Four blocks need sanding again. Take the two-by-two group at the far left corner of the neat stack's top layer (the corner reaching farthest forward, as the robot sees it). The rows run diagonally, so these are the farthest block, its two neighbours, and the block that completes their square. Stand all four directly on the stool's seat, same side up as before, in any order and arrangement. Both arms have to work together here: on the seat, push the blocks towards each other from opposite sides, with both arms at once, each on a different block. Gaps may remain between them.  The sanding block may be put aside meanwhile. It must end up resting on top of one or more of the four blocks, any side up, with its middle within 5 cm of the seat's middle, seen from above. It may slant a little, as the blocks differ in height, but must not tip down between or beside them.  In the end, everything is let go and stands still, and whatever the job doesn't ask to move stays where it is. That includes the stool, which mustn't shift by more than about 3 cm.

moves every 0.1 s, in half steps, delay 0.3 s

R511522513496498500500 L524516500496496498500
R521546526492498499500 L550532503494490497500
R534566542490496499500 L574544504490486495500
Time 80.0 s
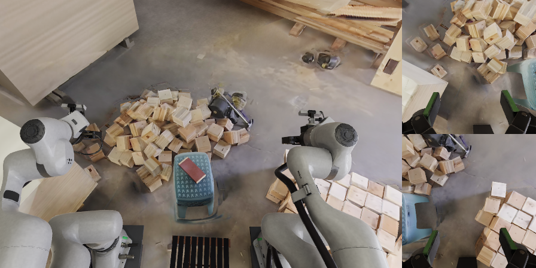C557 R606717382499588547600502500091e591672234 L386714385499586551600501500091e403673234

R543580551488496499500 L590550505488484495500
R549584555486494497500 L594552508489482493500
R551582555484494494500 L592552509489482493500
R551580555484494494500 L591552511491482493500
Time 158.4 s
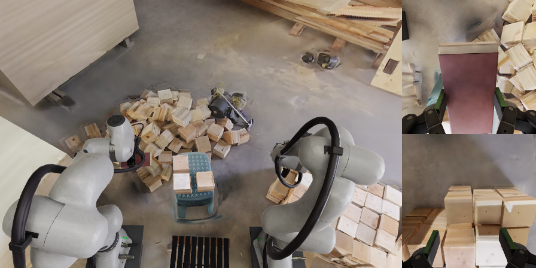C557 R629811390499600499550501587090e605654328 L423773384500600500490500600071e418648281

R561530512502482498500
R557532512502482498500
R545526509502486500500
R537530510502490500500
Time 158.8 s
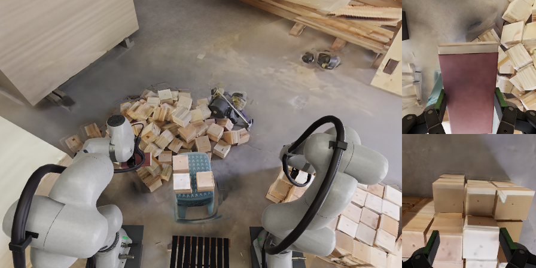C557 R639814390500600499543501590090e611656331 L423773384500600500490500600071e418648281

R527530509502492500500
R521530510502494500500
R517530510502494500500
R517528510502494498500
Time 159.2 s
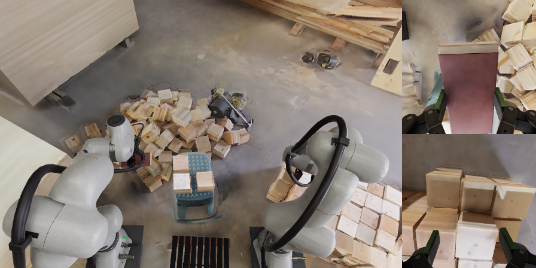C557 R644818390500600499540501592090e614659334 L423773384500600500490500600071e418648281

R519526510504494498500
R519524510504494498500
R521524508
R519518508
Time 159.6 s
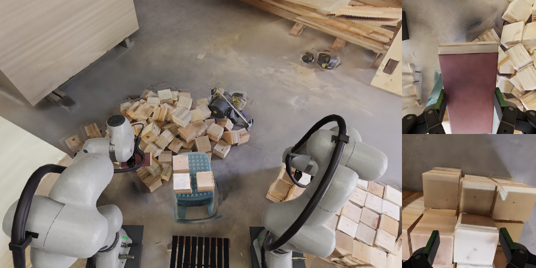C557 R645821391500600499540501592090e616661337 L423773384500600500490500600071e418648281

R517512508
R515506508
R515504508
R514502505
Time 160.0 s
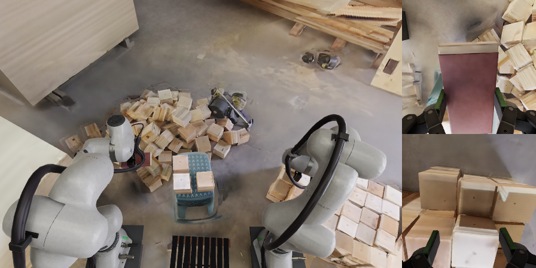C557 R645824391500600499540501592090e617663339 L423773384500600500490500600071e418648281

R508502503
hold
hold
R496502502
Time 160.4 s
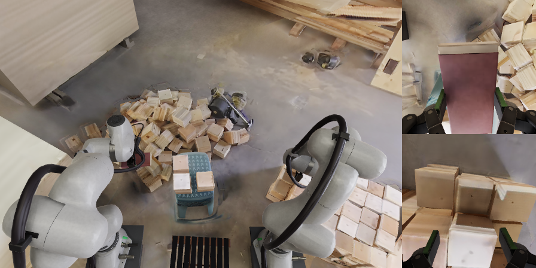C557 R647824391500600500538499593090e618663339 L423773384500600500490500600071e418648281

R496500502
R496500502
hold
hold
hold
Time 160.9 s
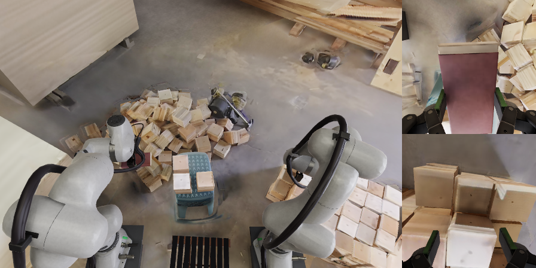C557 R647824392500600501537499593090e618664339 L423773384500600500490500600071e418648281

hold
R500516500
R500534500
R498550500500502502500
R498562502
R500566504498504502500
R502566504
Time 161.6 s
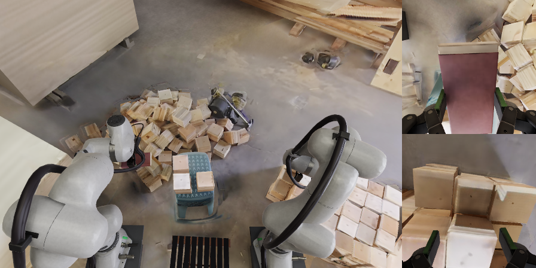C557 R647827391500600501537499593090e619666341 L423773384500600500490500600071e418648281

R510550503
R518532502
R524516500
R528504501
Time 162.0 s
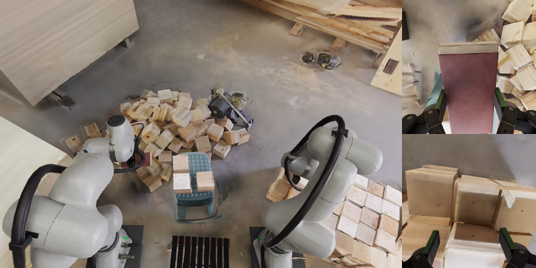C557 R647836391499600500538500593090e623671346 L423773384500600500490500600071e418648281

R527498507500504498500
R525498511
R519500508500506500500
R518502504498510500500
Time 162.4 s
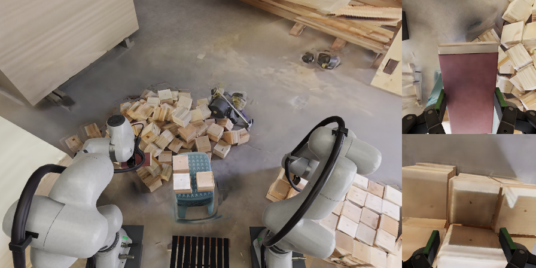C557 R650838392499600501540500592090e625674348 L423773384500600500490500600071e418648281

R518502500498514500500
R516502500498520500500
R516502498498522500500
R518500498498524500500
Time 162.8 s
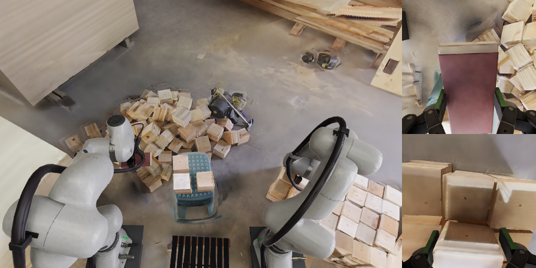C557 R652838393500600501541499591091e626674347 L423773384500600500490500600071e418648281

R519500496498526500500
R519500496498526500500
R513500493498522500500
R509500493498518500500
